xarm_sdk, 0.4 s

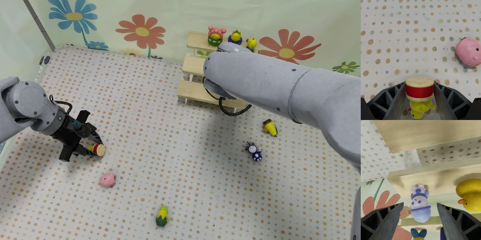R 624 -79 133, 63 -16 -76, 26 96 2, 40. L 357 276 25, -3 -51 -86, -100 6 0, 31. Camera 112 -3 819, 43 8 -90, 18 -98 0
right.set_servo_cartesian([624.0, -78.7, 132.8, 178.8, 40.3, 163.9])
right.set_gripper_position(436)
left.set_servo_cartesian([357.2, 276.1, 25.0, 179.7, -31.0, -93.3])
left.set_gripper_position(335)

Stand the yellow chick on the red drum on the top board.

right.set_servo_cartesian([596.7, -74.5, 166.5, 181.8, 38.4, 175.4])
right.set_gripper_position(448)
left.set_servo_cartesian([389.5, 260.4, 73.3, 194.5, -12.7, -110.3])
left.set_gripper_position(156)
